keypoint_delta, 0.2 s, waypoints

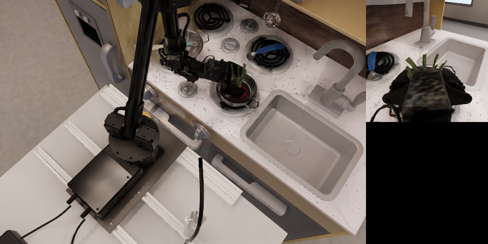R 140 617 393, 94 30 -13, -12 -5 -99, 53. Camera 660, 0 91 42, 100 0 0

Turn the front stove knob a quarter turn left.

R487488501500504500497499491
